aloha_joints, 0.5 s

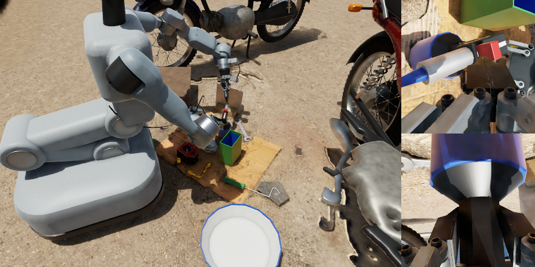R joints -24 81 -73 69 -107 -16 -53, 494 99 115, 81 22 -54, -24 97 4, 33. L joints -6 -55 74 -43 -67 31 68, 525 153 234, -16 -68 -71, -65 -47 60, 0. Camera -20 -871 1109, 24 66 -71, 94 -35 0
[-0.105, -0.962, 1.293, -0.750, -1.169, 0.535, 1.180, 0.00, -0.419, 1.412, -1.281, 1.206, -1.859, -0.282, -0.931, 0.32]

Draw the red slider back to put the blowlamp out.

[-0.094, -0.986, 1.356, -0.753, -1.243, 0.499, 1.138, 0.00, -0.439, 1.410, -1.247, 1.204, -1.887, -0.262, -0.927, 0.00]
